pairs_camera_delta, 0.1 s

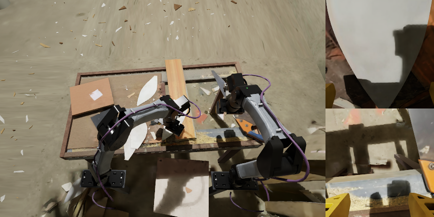R 307 9 886, 5 26 97, 100 1 -5, 54. L 32 99 953, 3 45 89, 85 46 -26, 92. Camera 922, -1 -49 -87

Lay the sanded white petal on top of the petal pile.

R: position x=-3 y=-6 z=-3 rotation rx=+2.4 ry=-1.0 rz=-0.6 grip=-1 | L: position x=+6 y=-6 z=+0 rotation rx=+1.3 ry=+1.1 rz=-1.2 grip=+1
